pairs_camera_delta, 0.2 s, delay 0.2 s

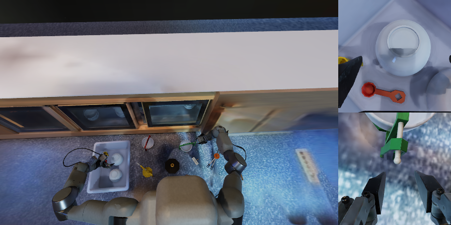R 265 276 1517, -45 40 80, -38 -89 24, 38. L -503 406 1381, 37 3 93, 76 57 -32, 100. Camera 1508, 1 -50 -87

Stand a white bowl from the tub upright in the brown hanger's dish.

R: position x=+3 y=-2 z=-7 rotation rx=-0.1 ry=+0.1 rz=+0.1 grip=+1 | L: position x=+1 y=+1 z=+6 grip=+1
